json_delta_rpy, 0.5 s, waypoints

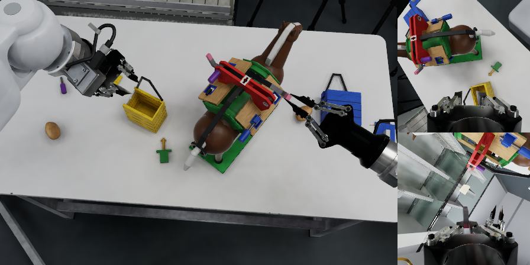R 516 -198 407, 57 82 -3, -72 48 -50, 10. L 557 112 344, 20 -34 -92, -69 62 -38, 26. Camera 184 -41 1081, 35 1 -94, 4 -100 0

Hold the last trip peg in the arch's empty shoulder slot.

{"right": {"position": {"x": 8.2, "y": -63.2, "z": -85.4}, "rotation": {"roll": 20.3, "pitch": 3.7, "yaw": 4.4}, "grip": 0.00}, "left": {"position": {"x": 0.1, "y": 0.1, "z": 0.0}, "grip": 0.31}}
